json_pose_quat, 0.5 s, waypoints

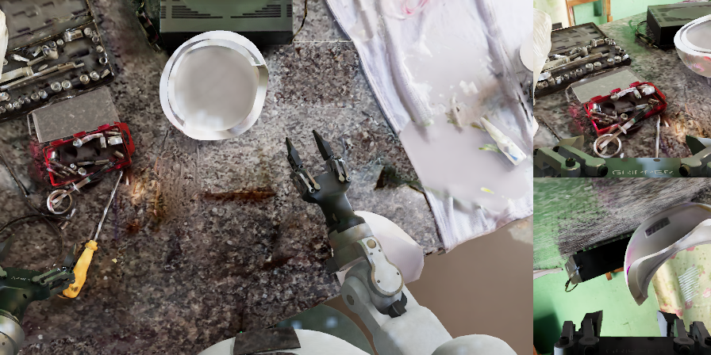R 430 -108 106, 95 29 -8, -24 90 36, 55. L 295 343 165, 77 -22 -60, -27 -96 0, 102. Camera 95 -2 1256, 23 -3 -97, -12 -99 0
{"right": {"position": [0.430, -0.108, 0.106], "rotation": [0.641, 0.027, 0.735, 0.219], "gripper": 0.055}, "left": {"position": [0.295, 0.343, 0.165], "rotation": [0.060, 0.885, -0.123, 0.445], "gripper": 0.102}}

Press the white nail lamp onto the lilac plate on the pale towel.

{"right": {"position": [0.530, -0.063, 0.099], "rotation": [0.670, -0.093, 0.727, 0.120], "gripper": 0.056}}
